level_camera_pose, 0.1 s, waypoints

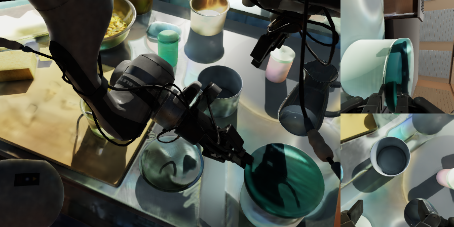R 236 561 598, -12 99 11, 69 0 72, 89. L 177 676 375, 83 33 -45, 29 -94 -15, 22. Camera 811, 1 80 60, 100 -1 0
R559640399488599511569500572089 L544669344583533455529406485022

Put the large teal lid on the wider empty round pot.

R559640399488599511569501573089 L544670344583533455530406485000
